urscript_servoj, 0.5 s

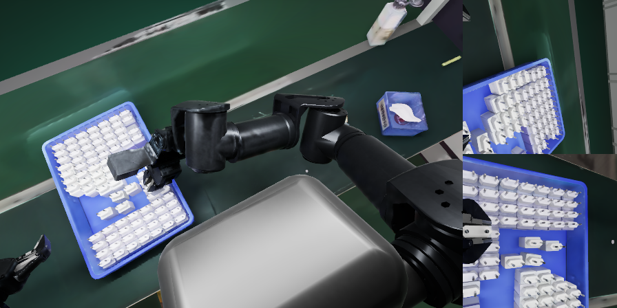R joints -47 -13 66 -113 -11 74 47, 343 132 181, -6 57 -82, 100 8 -1, 14. L joints 28 25 43 -139 13 64 -49, 345 433 220, 76 -23 -61, -28 -96 1, 107. Camera 129 8 841, 28 -14 -95, -46 -89 0
servoj([-0.8241, -0.2284, 1.1492, -1.9711, -0.1975, 1.2918, 0.8180]) # right
rq_move(221) # right
servoj([0.4808, 0.4296, 0.7514, -2.4220, 0.2184, 1.1248, -0.8497]) # left
rq_move(0) # left

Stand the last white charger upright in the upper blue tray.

servoj([-0.8826, 0.0064, 1.1907, -1.6922, -0.2022, 1.2391, 0.7527]) # right
rq_move(255) # right
